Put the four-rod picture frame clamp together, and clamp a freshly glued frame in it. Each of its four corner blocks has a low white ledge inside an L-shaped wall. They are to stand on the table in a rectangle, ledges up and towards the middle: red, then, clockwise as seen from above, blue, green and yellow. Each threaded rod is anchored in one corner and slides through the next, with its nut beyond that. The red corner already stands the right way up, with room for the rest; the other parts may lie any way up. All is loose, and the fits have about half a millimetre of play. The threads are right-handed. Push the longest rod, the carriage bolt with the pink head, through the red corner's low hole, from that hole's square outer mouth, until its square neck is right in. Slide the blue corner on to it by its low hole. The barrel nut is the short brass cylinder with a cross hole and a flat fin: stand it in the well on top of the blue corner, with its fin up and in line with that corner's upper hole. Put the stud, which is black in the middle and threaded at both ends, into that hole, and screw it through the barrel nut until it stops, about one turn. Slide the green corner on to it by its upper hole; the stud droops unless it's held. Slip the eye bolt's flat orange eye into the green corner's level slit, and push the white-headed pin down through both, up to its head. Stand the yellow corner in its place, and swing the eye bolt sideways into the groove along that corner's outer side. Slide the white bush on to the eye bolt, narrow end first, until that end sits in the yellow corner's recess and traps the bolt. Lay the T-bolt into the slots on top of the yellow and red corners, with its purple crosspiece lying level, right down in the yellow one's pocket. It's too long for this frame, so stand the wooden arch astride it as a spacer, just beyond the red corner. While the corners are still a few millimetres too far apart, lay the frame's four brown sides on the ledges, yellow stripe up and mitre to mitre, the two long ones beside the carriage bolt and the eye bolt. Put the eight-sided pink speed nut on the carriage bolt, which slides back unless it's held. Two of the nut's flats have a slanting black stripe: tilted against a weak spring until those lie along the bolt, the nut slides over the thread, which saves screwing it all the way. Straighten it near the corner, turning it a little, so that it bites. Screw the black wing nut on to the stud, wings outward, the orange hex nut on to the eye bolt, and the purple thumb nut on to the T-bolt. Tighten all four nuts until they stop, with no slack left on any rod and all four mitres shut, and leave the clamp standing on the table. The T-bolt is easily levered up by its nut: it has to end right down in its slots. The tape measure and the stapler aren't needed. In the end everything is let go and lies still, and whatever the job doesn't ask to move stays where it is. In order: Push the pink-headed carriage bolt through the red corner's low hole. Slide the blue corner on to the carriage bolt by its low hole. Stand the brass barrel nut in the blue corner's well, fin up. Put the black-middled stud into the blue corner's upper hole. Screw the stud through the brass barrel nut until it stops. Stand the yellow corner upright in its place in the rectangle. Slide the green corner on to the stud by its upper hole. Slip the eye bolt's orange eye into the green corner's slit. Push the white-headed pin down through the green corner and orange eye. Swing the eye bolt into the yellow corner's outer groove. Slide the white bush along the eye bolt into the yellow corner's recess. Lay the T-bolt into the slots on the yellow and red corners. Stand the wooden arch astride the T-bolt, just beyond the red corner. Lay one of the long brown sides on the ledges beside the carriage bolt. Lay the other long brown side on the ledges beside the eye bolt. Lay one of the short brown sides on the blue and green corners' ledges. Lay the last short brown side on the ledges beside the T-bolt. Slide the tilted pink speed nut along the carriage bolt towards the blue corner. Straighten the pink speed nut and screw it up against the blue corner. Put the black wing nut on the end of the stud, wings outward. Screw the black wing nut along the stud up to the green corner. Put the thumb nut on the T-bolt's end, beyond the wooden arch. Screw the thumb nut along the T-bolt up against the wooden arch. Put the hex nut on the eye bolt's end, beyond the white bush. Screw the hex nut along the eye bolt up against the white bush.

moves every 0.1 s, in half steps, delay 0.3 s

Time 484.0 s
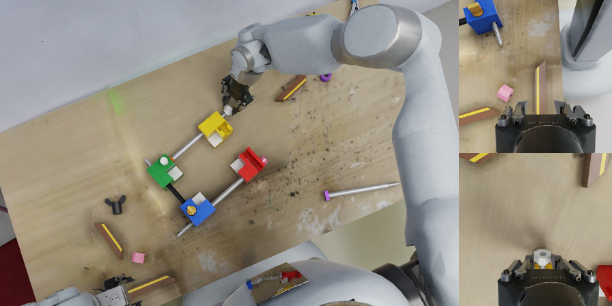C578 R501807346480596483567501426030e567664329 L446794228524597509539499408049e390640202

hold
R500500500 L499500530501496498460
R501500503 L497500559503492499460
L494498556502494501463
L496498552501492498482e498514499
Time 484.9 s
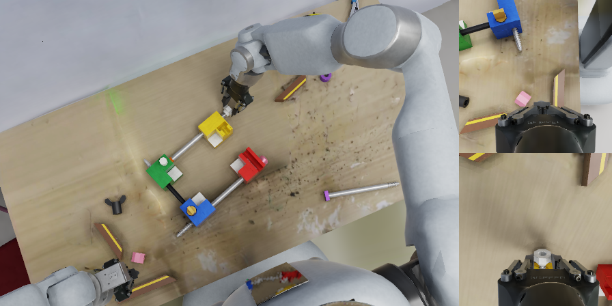C578 R501807345479596483567501426030e567664329 L446794241525596512545499411000e390643204

R502500505e513508501 L498500562501490498500
R506500507 L498498575503490499500
R507500509 L498498553503494499500e501516509
R507500509 L497500550501492498500e500518506
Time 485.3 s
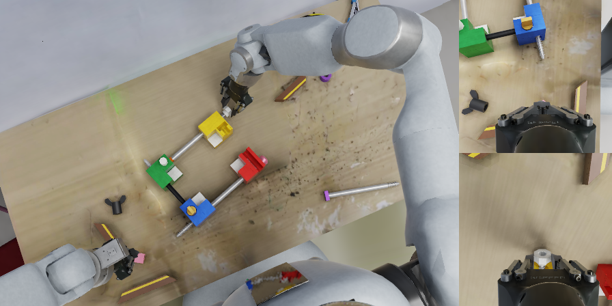C578 R500807345479596482567501426030e568665329 L445794253525596514551499414000e390645208

R507500509 L498500564501488498500
R508500507 L497498576503490499500
R508500507 L496498552502494501500
R506500507 L496498552502492501500
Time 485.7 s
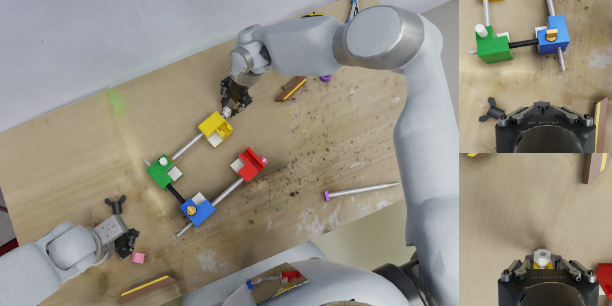C578 R500807345479596482567501426030e568666329 L445794265526595517557499418000e390648212

R504500506 L500498563501488498500
R504500506e511508500 L499498577503488499500e506520528
R504500506e513508501 L496500552503494499500e504516517
R503500503 L501504550503494499500
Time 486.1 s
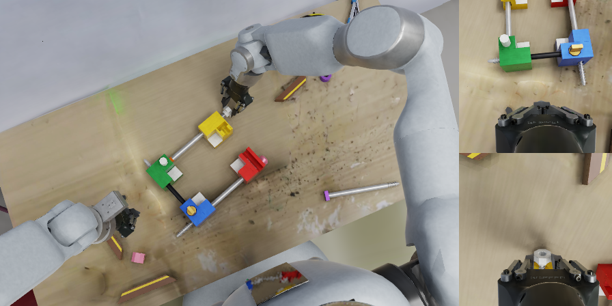C578 R501807345479596482567501426030e569666329 L445793277525595519563499422000e392649218

R505500504 L504506558501490498500
R505500504 L504504554503492499500
R505500504 L503518536
R503500503 L509528521
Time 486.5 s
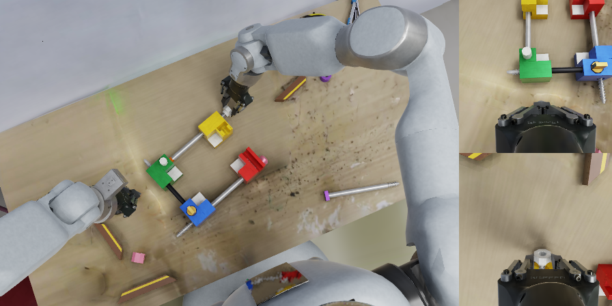C578 R501807345479596482567501426030e570667329 L445793287525594522567499426000e393652223

R503500503 L509526519
L504512512
L505510509
L508514507
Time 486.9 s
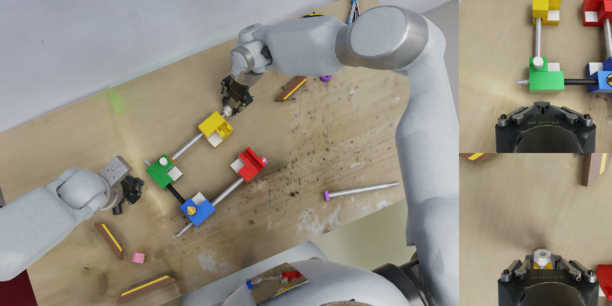C578 R501807345479596482567501426030e570667329 L447797295525594523570499428000e395656230

L508514506
L506510507
Re509508499 L506508507
Re509508499 L507508505
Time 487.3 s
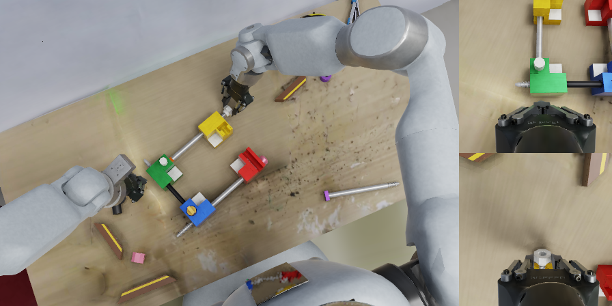C578 R501807345479596482567501426030e570667329 L447800297525594523570500428000e396658232

L507508505
L508508506
L506506507
L503502503
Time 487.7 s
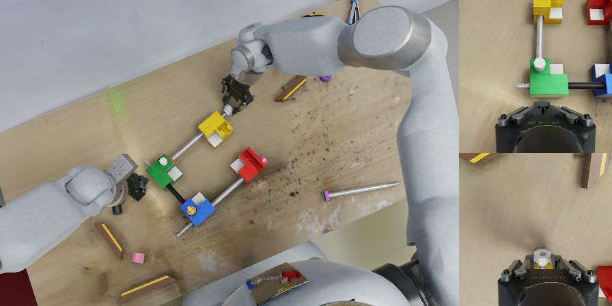C578 R501807346480596483567501426030e571668329 L448802297525594523570500428000e397659233

hold
hold
hold
hold
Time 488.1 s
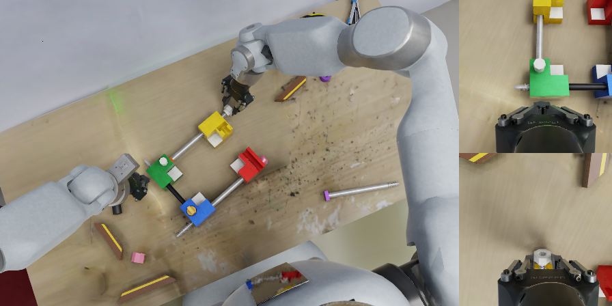C578 R501807346480596483567501426030e571668329 L449803298525594524570500428000e397660234

hold
L503500503
R500502500 L505500504
L505500504
L505502504
L505502504
L504500506
L506498507
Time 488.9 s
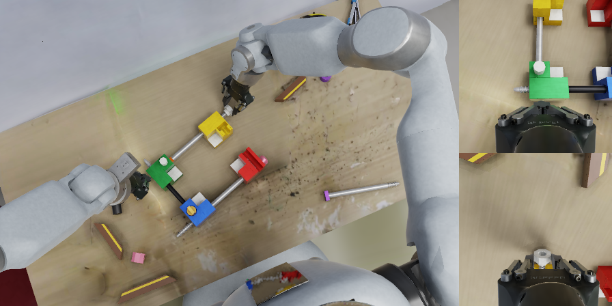C578 R501807346480596483567501426030e571668329 L450803298525594524570500428000e398660235

L506498507
L505500504
hold
hold
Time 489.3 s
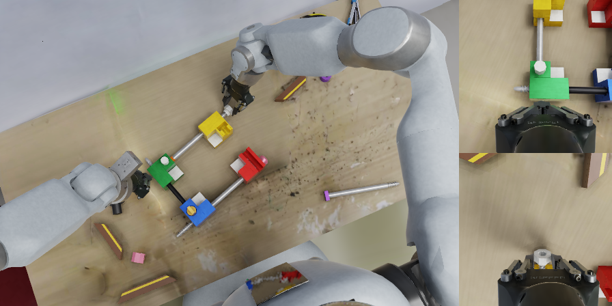C578 R501807346480596483567501426030e571668329 L450803299525594524570500428000e398661236

hold
R497500497 L503500503
R494500493 L505500504
R493500491
R492498488
R491498490
R490498492
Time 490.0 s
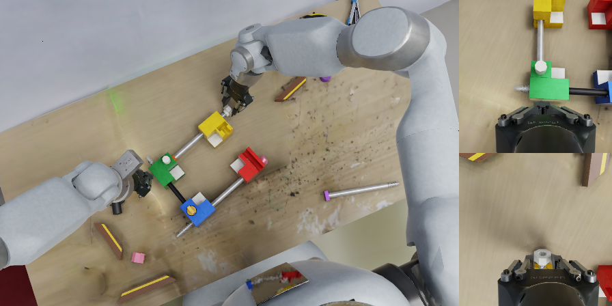C578 R501808345480596483567501426030e571668329 L451803300525594524570500428000e398661236

R492498493
R492498493
R492498494
R492498494
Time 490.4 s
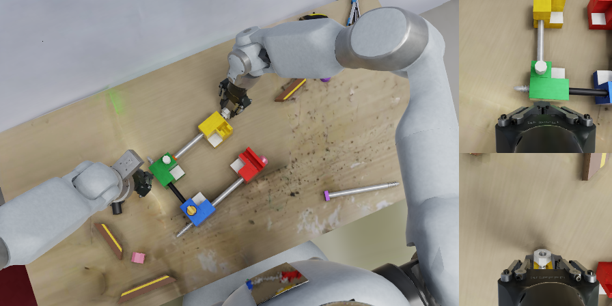C578 R500808344480596483567501426030e570668329 L451803300525594524570500428000e398661236

R492498494
R492498493
R493500495e506508500 Le503492508
R497500497e507508499 Le503492508
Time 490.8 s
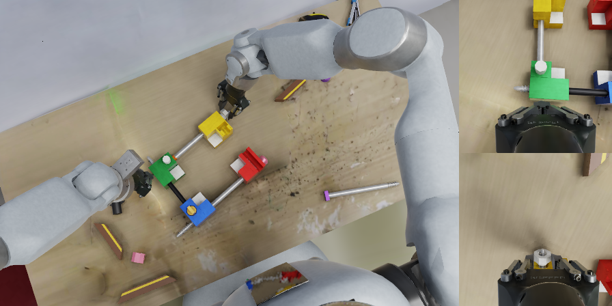C578 R499808343480596483567501426030e570668329 L451803300525594524570500428000e398661237

hold
hold
hold
R499500497
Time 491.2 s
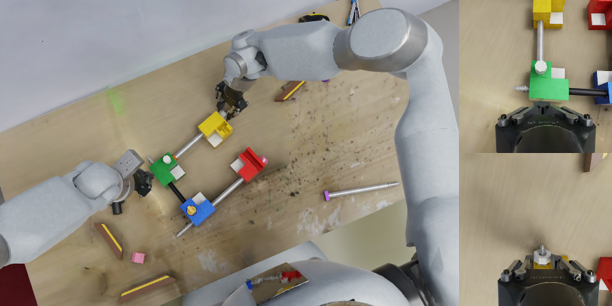C578 R497807342480596483567501426030e570669329 L451803300525594524570500428000e399660238

R497500497
R495500496
R494500493
R494500493
R493500495
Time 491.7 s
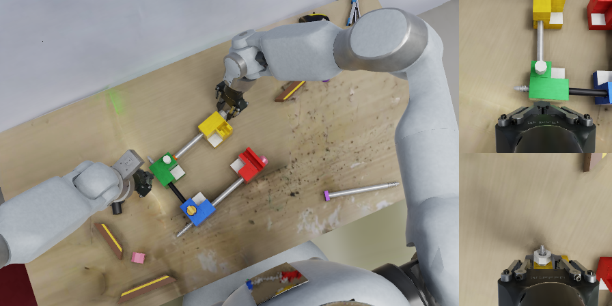C578 R497807342480596483567501426030e570669329 L451803300525594524570500428000e399660238

R495498496
R495500496
hold
hold
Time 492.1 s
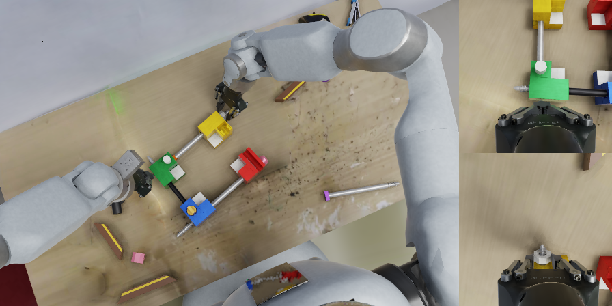C578 R497807341480596483567501426030e570669329 L451803300525594524570500428000e399660237

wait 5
R500498500500500500514 L494486493
L491474485
L489458474500500500540
R499500502500500500494 L492448462498502499540
R499500502500500500491 L494450463498504499540
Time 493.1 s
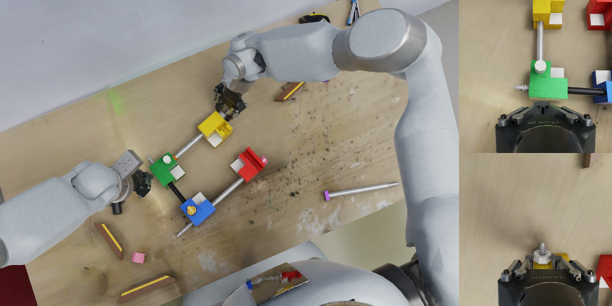C578 R497808341480596483567501426035e570669328 L450801299525594524570500428000e398658236

R502482501500500500493 L499474450500508500521
R504466500 L499494433499510502509
R504456502 L501500423497510501500
R502472501 L503498456497506501500
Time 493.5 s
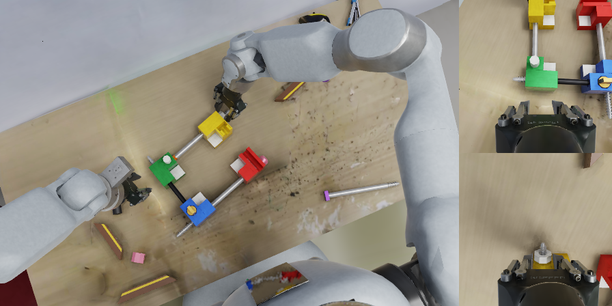C578 R497807341480596483567501426034e570668329 L448792292525594523568500427044e395652228

R518470492501502498505 L504500454497506501500
R537462483502506496505 L501500440499510502500
R543454479501506498500e560462501 L501504425497512501500
R527472483e541480500 L503502456500508500500e492502467
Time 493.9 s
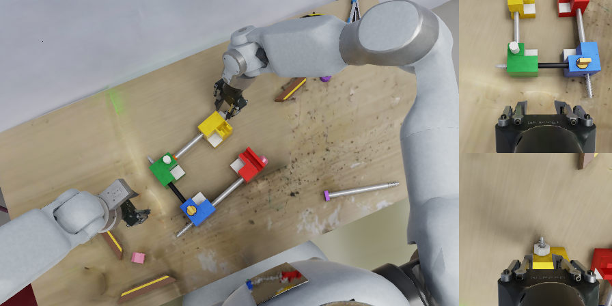C578 R497801341480596483567501425034e573663329 L448792280525595520564500423049e392649221

R533490477501504498500 L502500458500506500500e493504465
R551498465502508494500 L501500444499508502500
R564500455502510494500 L503502430497510501500
R542498465501508498500 L502502453498508499500
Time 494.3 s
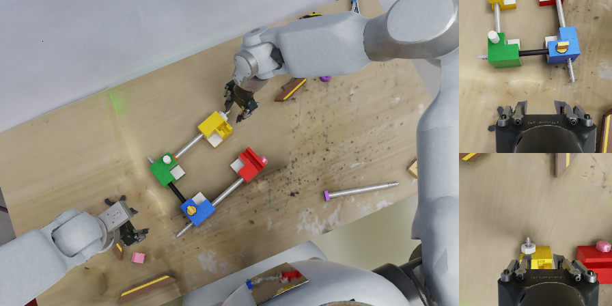C578 R504794337481597485563500423038e582658329 L447792269525595518558500419049e391648214

R544498466499508497500 L502502453498506499500
R555500466502510496500 L498502441499510502500
R564502459502510494500 L502504427497510501500
R543500470500506496500 L504500454498506499500e497504460
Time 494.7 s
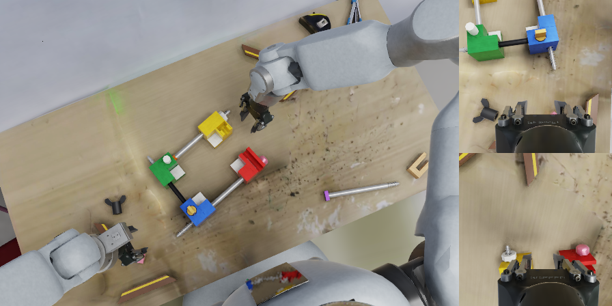C578 R514794331483598488558500419038e590656328 L447793258525596516553500415049e390648207

R541498469499506497500 L503500456498506499500e499506456
R554498468503510497500 L499502444499510502500
R566502456502512494500 L499504428497510501500
R542500467500506496500 L502502453497506501500
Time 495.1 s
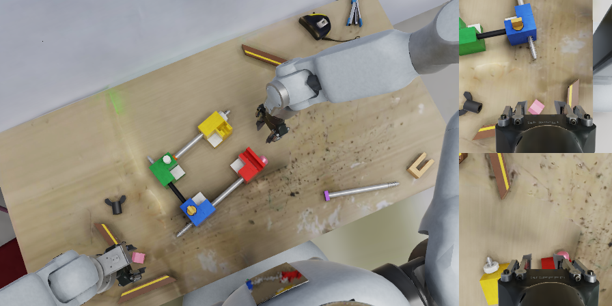C578 R524795325485598490553499415038e599655327 L447793246525596513547500412049e389647199

R538500470499506497500 L502502464499504502500
R552500469502510496500 L497502460502508501500e504504454
R566502456502512494500 L499504450498506499500e506506442
R541498469501508498500 L500502470
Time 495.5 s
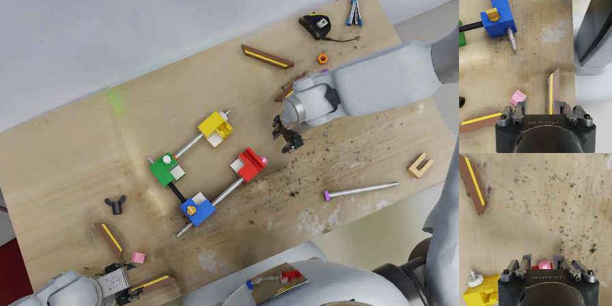C578 R535795318487599492547499412038e607654324 L446794235524596510542499409049e389647190

R542498467499508497500e516482492 L500500489
R552500467502510496500e520480489
R565502457502510494500
R543500470500508496500
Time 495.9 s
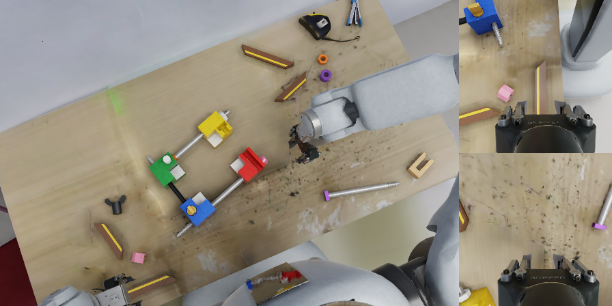C578 R544795312489599494541499409038e614655321 L446794228524597509539499408049e390648183

R541500469499508497500 Le502508484
R552500467502510496500e523486486 Le503510482
R566502456502512494500e524484484
R540498471502506496500
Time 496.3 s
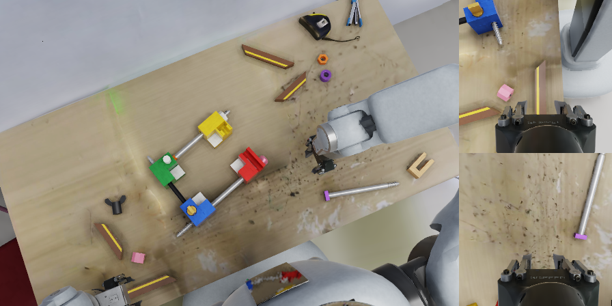C578 R555796306492600497534500406038e620652318 L446794228524597509538499408049e390648182

R543500468499506497500
R550500473502510496500
R556502464500512494500e513486488
R540500471502508496500e498480499 Le501508487
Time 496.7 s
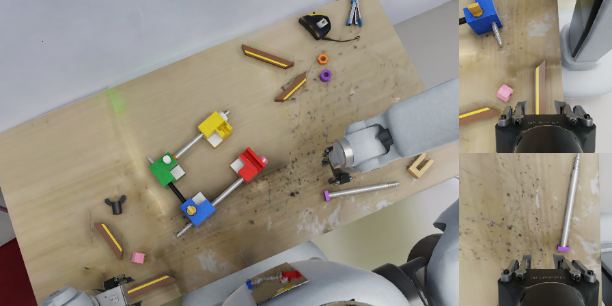C578 R565796300495600499528500404038e625650315 L446794228525597509538499408049e391649180

R535500478501504498500 Le502510486
R528500484
R522500488501504498500e491486505
R517500490e479484515
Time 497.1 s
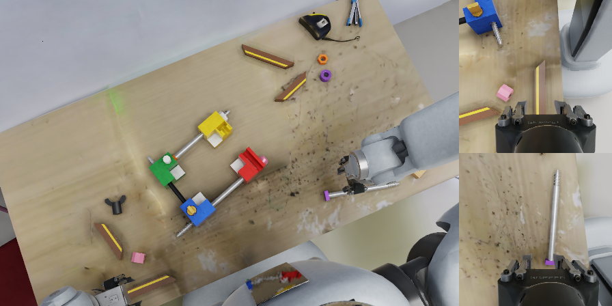C578 R575796294498600501522501402038e628648312 L446794228524597509538499408049e391649179

R515500491501502498500
R513500495
R509500493e483488510
R509500495e474484515
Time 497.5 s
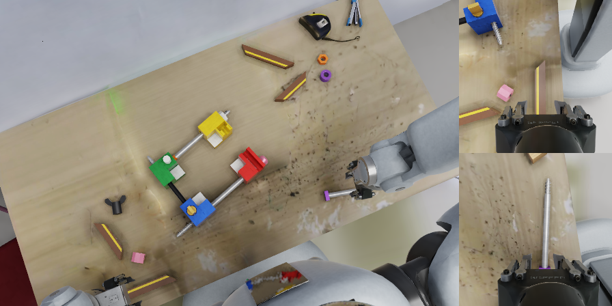C578 R579796292499600501519501402038e627646312 L446794228524597509538499408049e391650178

R510498496 Le502506490
R510498496500502500500 Le503508488
R505500498
Re485496509
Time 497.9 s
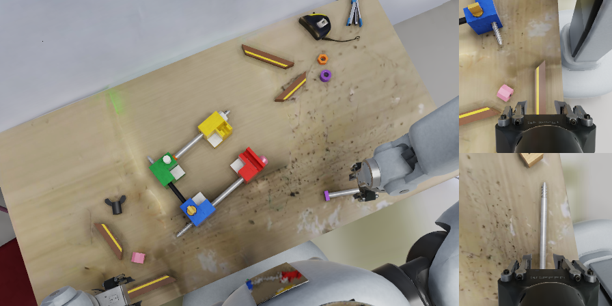C578 R582797291499600501518501402038e625645314 L446794228524597509538499408049e391650178

Re483494510
hold
hold
hold
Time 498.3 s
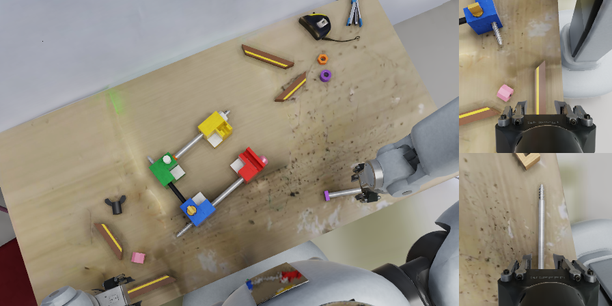C578 R583797290499600501517501401038e624644314 L446794228524597509538499408049e391651176

R504522502
R506538500
R511538500
R506532500e473526517
R502530501e471522518
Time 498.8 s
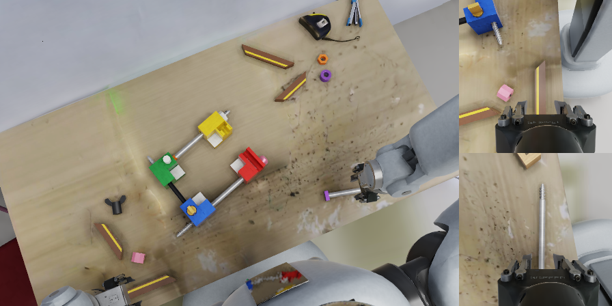C578 R582798290499600501517502402038e623645315 L446794228524597509538499408049e391651176

R502524501
R502520501
R502516501
R500512500
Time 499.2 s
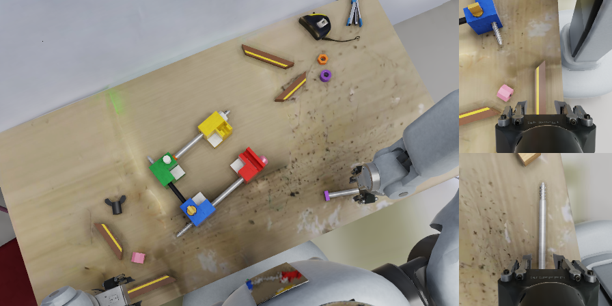C578 R584805290499600501517502402038e619651318 L446794228524597509538499408049e391651176

R500510500
R498510499
R498512499
R498512499e484512508
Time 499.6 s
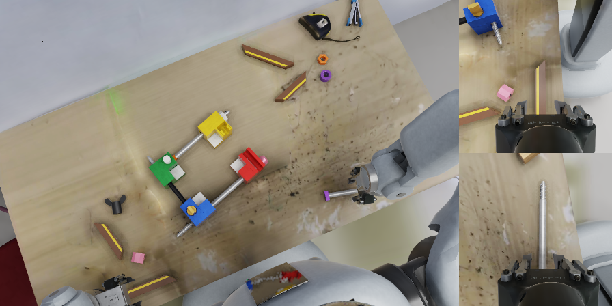C578 R584808290499600501517501402038e617654319 L446794228524597509538499408049e391651176

R500508500501502498462e486506507
R503504499499500497462
R500502500498500499474
R501502503500500500488
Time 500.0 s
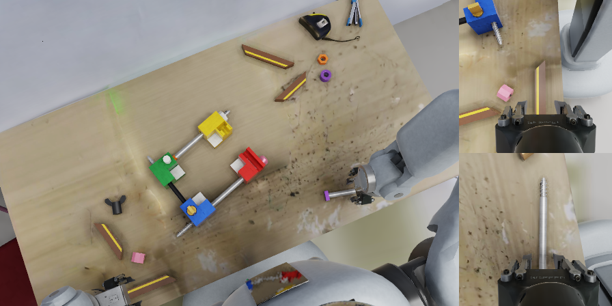C578 R583810290499600502517502401032e616655320 L446794228524597509538499408049e391651176

R502502501500500500488
R502500501500500500488
R499500502
R499502502
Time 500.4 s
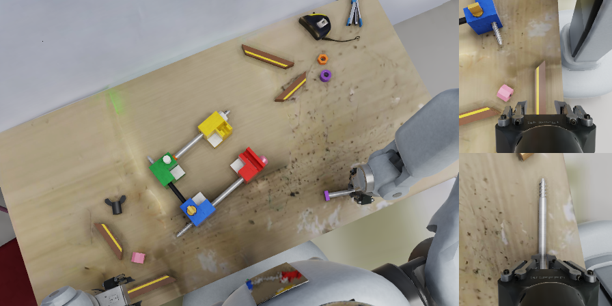C578 R583810290500600501517501401012e615654320 L446794228524597509538499408049e391651176

R500502500
R502502501
hold
R496470500
R491438501
R464422509499510502490
R447422519499520502490
R432446528501522503490e486464503
R428474529501524503490e463488517
R431486532502522501490
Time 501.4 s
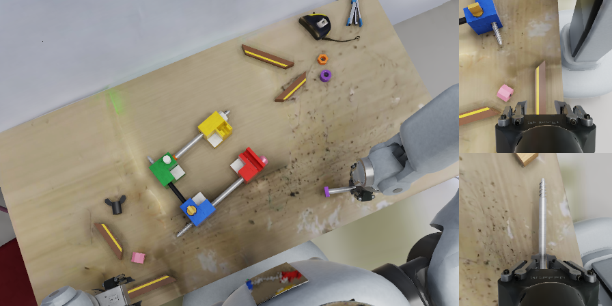C578 R581800291501600500513500401013e618647318 L446794228524597509538499408049e391651176

R435494532502522501490
R433500531502522501490
R433502531502522501490e442504526
R431502532501522503490e434500525
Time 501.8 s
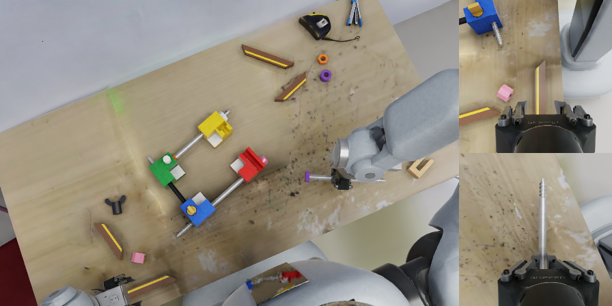C578 R566792297501600501492501400013e612643320 L446794228524597509538499408049e391651176

R432500535502522501490
R434502534502524501490
R431502532502524501490
R431502532500524500490e446508515
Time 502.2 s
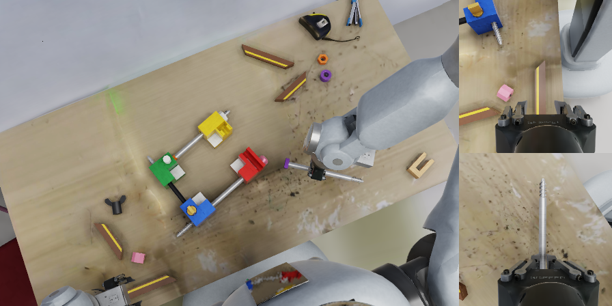C578 R553792303500600501474501403013e603645325 L446794228524597509538499408049e391651176

R428500533501522503490e445506512
R429500536502524501490
R431502530500524500490
R428502533502524501490
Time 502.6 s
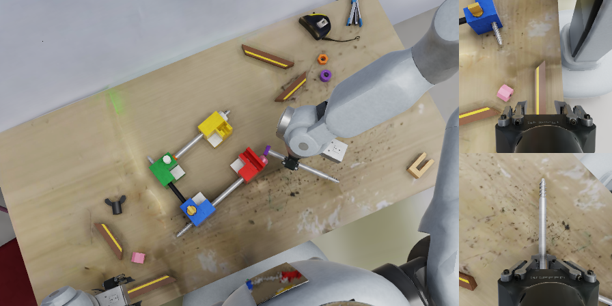C578 R539792308501600500457501410013e593647327 L446794228524597509538499408049e391651176

R431504532502524501490
R434504529502522501490
R444504525502518501490
R456502519502514501490
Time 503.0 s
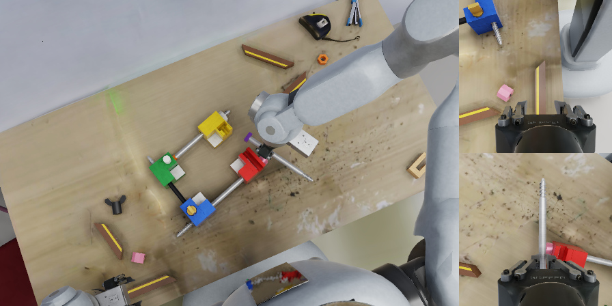C578 R526792314501600500441501419013e584650329 L446794228524597509538499408049e391651176

R476502512500508500490
R480502507499506502490
R479504504499508502490
R476504505500508500490
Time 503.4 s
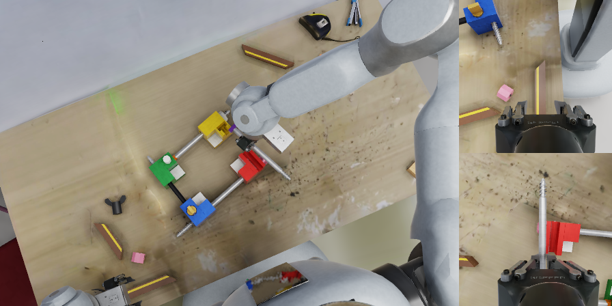C578 R516793318501600501432502427013e577652330 L446794228524597509538499408049e391651176

R479502504500508500490
R483502504502506501490
R486502503
R487502501500504500490e500514500
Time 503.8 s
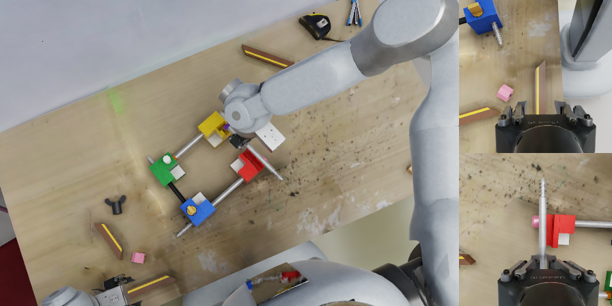C578 R512793319501600501428501431013e574654330 L446794228524597509538499408049e391651176

R488502504e502514501
R489502500497504501490
R493502501
R495502502
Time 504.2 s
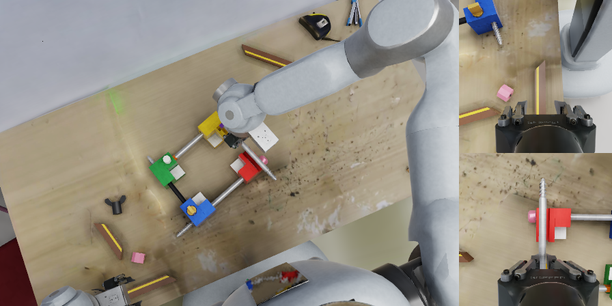C578 R509793320501600502426502433013e573655330 L446794228524597509538499408049e391651176

hold
hold
hold
hold
